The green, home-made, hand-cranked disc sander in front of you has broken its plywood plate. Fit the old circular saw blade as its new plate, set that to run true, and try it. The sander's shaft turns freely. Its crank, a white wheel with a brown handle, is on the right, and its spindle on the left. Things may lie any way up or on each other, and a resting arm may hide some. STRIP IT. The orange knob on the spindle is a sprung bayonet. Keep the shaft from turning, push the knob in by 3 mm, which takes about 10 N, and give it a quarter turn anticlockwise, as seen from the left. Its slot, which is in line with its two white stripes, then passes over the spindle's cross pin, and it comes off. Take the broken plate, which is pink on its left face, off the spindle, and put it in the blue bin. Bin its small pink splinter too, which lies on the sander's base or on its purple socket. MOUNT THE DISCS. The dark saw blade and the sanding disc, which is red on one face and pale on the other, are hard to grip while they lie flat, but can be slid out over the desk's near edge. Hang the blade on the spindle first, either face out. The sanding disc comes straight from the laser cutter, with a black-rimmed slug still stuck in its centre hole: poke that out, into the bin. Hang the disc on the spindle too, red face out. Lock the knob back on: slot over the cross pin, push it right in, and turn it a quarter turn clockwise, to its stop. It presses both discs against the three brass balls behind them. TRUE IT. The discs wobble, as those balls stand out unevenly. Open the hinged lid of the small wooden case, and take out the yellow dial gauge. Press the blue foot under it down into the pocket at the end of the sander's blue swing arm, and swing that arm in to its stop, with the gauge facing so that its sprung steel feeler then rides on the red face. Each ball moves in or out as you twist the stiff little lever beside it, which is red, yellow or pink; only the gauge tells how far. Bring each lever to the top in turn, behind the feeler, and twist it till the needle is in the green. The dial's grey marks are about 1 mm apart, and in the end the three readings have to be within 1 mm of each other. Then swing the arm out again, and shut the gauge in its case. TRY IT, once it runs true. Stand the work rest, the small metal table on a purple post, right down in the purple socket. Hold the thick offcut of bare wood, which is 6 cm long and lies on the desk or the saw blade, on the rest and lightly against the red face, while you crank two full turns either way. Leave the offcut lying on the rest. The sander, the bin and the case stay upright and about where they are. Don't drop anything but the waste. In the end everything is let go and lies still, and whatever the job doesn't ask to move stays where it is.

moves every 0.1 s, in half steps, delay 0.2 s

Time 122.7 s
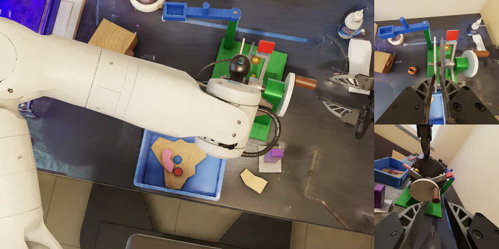C576 R569722324416532543524450583039e615663227 L524714320512589544596500473013e440633302

L458470484498504500500
L458502502494508503500
L447530512488514505500
L439540514487512507500
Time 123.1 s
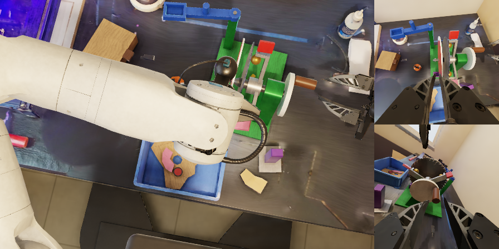C576 R569722324416532543524450583039e615663227 L516708316514590542595500468013e431630300

R492504505 L450550519487512509500
R485506508e496514500 L463558528485514510500
R481506508e496516502 L467558528485510510500
R479506508 L471558529487510509500e492538505
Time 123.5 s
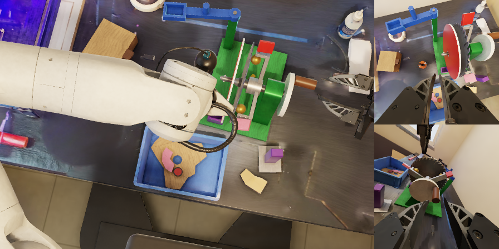C576 R568723324416533543524450583039e614663227 L507717320513594532590502457013e422634298

R477508510 L475562531487512509500e499542508
R475508513 L477566529485510510500
R475508511 L477566529485512512500
R475508511 L481562528485512510500
